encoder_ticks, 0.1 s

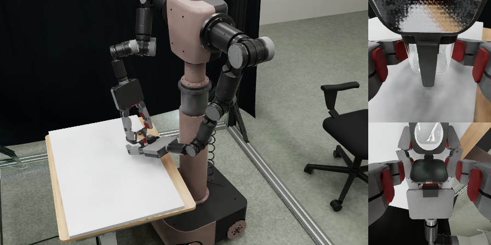R joints -74 108 -147 88 19 -98 -44, 286 -44 130, -11 32 -94, -96 -29 2, 106. L joints -91 -108 154 -5 4 -46 6, 303 -93 33, 31 -87 -38, -95 -32 -4, 58. Torso joints 115. Base. Camera 911 1478 1306, -41 -72 -56, -87 50 0
1211,3280,378,3044,2268,932,1542,106,1015,824,3799,1990,2092,1526,2120,58,115,0,0,2048

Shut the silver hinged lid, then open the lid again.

1211,3280,378,3044,2268,932,1542,106,1015,820,3804,1990,2084,1531,2121,2,115,0,0,2048
